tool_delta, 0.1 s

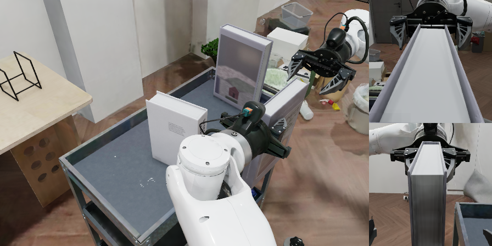R 282 403 583, -68 18 -72, -73 0 69, 76. L 188 419 478, 67 17 72, 73 0 -68, 31. Camera 678, 0 67 74, 100 0 0

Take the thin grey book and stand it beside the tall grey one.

R502500540501500500501 L500500500500500500469
